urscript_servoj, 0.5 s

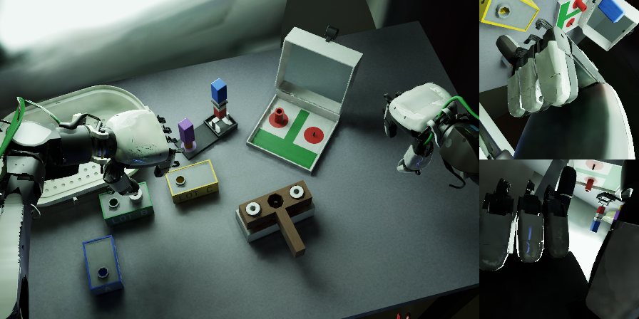R joints -50 -33 40 58 40 -98, 393 -290 97, 14 54 -83, -99 14 -8, 50, tips 41 110 70, 45 35 76, 24 75 5, 38 73 -10, 51 70 -25. L joints 21 -76 109 100 -68 -10, 489 148 97, -45 -11 -89, 20 -98 1, 32, tips 35 -98 75, 37 -40 78, 22 -73 12, 37 -72 -1, 51 -71 -14. Camera -18 164 1008, 46 -17 -87, -35 -94 0
servoj([-0.8728, -0.5816, 0.6972, 1.0092, 0.7009, -1.7149]) # right
rq_move(125) # right
set_thumb([0.041, 0.110, 0.070]) # right
set_index([0.045, 0.035, 0.076]) # right
set_middle([0.024, 0.075, 0.005]) # right
set_ring([0.038, 0.073, -0.010]) # right
set_little([0.051, 0.070, -0.025]) # right
servoj([0.3749, -1.3311, 1.9003, 1.7537, -1.1850, -0.1759]) # left
rq_move(169) # left
set_thumb([0.035, -0.098, 0.075]) # left
set_index([0.037, -0.040, 0.078]) # left
set_middle([0.022, -0.073, 0.012]) # left
set_ring([0.037, -0.072, -0.001]) # left
set_little([0.051, -0.071, -0.014]) # left

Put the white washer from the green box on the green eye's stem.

servoj([-0.8736, -0.5835, 0.6904, 1.0082, 0.7011, -1.7106]) # right
rq_move(112) # right
servoj([0.4182, -1.3679, 2.0176, 1.7089, -1.2433, -0.1558]) # left
rq_move(152) # left
set_thumb([0.035, -0.097, 0.075]) # left
